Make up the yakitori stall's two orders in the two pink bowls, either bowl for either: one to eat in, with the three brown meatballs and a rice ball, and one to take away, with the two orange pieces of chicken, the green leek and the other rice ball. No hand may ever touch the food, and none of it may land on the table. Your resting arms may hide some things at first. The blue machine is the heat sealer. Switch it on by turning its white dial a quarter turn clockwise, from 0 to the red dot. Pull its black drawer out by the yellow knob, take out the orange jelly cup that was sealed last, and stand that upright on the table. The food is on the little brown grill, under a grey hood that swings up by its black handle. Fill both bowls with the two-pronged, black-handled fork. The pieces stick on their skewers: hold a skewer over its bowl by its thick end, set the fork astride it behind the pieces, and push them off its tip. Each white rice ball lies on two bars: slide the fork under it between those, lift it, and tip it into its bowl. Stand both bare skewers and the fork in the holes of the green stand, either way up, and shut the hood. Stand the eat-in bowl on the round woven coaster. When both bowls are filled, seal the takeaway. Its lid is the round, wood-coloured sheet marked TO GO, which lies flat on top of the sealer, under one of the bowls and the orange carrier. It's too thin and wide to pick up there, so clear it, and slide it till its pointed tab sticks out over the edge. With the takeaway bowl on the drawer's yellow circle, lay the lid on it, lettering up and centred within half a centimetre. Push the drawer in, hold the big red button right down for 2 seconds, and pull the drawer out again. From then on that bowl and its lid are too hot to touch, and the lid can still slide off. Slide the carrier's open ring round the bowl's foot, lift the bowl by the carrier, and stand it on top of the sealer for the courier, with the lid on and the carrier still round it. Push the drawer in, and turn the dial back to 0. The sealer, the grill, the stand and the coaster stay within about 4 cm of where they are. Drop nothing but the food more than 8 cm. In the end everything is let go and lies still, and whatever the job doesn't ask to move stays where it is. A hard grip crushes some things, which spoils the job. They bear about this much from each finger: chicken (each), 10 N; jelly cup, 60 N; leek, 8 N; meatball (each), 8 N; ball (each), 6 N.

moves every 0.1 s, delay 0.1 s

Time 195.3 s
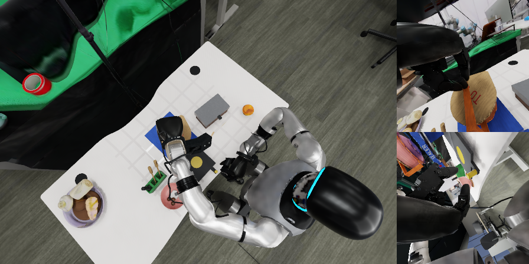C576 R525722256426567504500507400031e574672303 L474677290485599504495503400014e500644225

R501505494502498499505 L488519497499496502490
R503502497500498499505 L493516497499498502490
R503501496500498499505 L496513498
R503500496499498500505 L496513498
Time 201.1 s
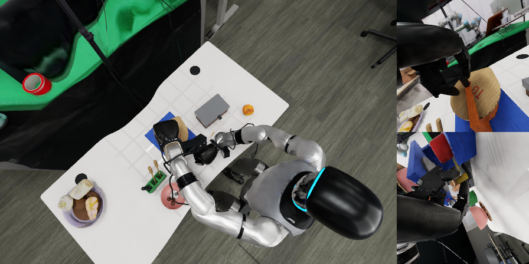C576 R494730277428565526470506405016e558678287 L470685289483599501500501400033e501648227

R497499505502502500523 L506473503
R497499505502502500518 L512479499497506502496
R498498504501501500512 L517486496492511505500
R506491499501500500509 L526493490484519510500
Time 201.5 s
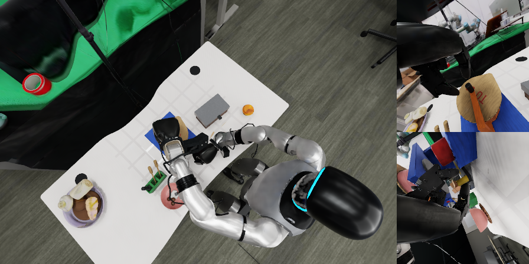C576 R493730278429564529468508406025e559678289 L473678288482598499495499400033e501643225

R514485494500500500507 L533499485478524514500
R527479492500499501506 L536507479475527516500
R535478495501499501506 L537513477473529518500
R543476500501499501505 L532519475473529520500
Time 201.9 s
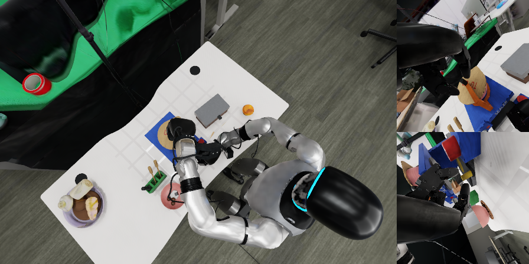C576 R501725277430565530467508406027e565673297 L485679281462590481469468410032e500638222

R546475501500498501505 L528523475473529522500
R548477509500498502505 L520527476475528524500
R548479515500498502505 L514529477476528525500
R545482519500499502505 L507532479478528527500e500512508
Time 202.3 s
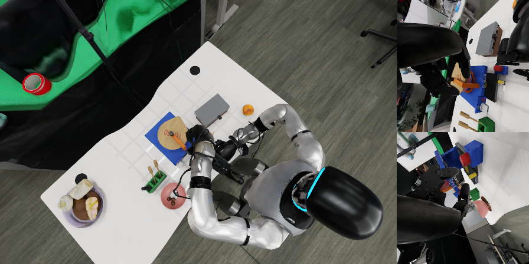C576 R517717282430564530467508406028e578666307 L493688272432569474456434439032e501637223

R543485519499498501505 L501533480479528529500e500517509
R534489514499498500505 L496534481482528530500
R526493511500499500505 L492534481483529530500
R516497505500499500505e517496500 L489534481485530529500
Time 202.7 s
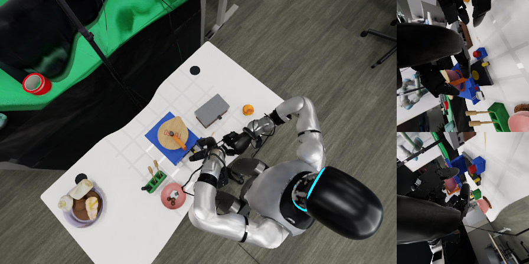C576 R529713287429564529468507405028e588660310 L493700265408537489468410471032e501642226

R509499504500500500505 L488533481486531529500
R504498503501500500505 L488527485489529525500
R502498504502501500505 L490521488491526520500
R504499504502501500505 L491515492493520514500
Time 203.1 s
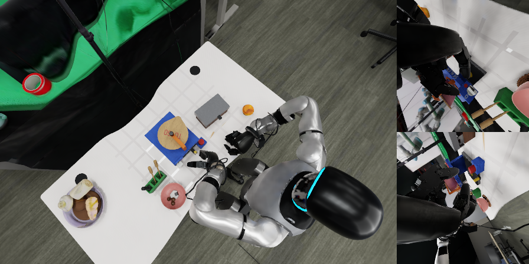C576 R530713287429565528469506405028e591660310 L488709260402508517490401492032e501649227

R503499505502501500505 L494512494494516510500
R503500503501500500505 L497508496496509506500
R502500502500500500505 L499505496497505503500
R501500501500500500505 L500504497
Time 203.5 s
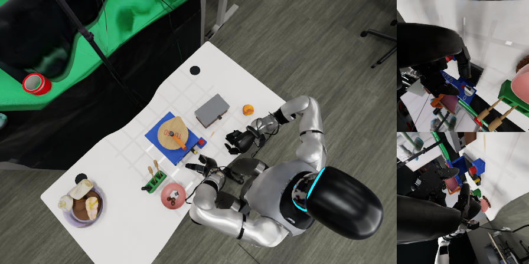C576 R531712288429564529468507405028e591659310 L487711259404501529497400496032e501650226

R501500501500500500505 L500503497
R501501501500501500505 L500503497
R501501500500500500505 L500503497
R500500500500500500505 L500503498
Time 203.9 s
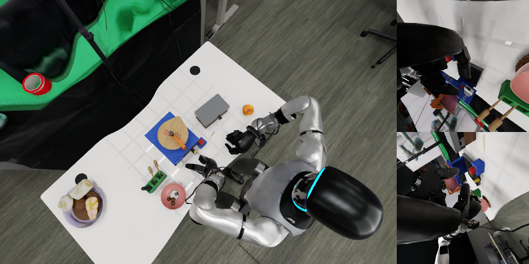C576 R531713288429564529468507405028e592659310 L486711259405501530498400497032e501651226

R499499501500500500505 L501502499
R499499501500500500505
R499500500500500500505
R500500500500500500505
R500500500500500500505
R500500500500500500505 L490500503500496500500
R500500500500500500505 L480501507500491500500
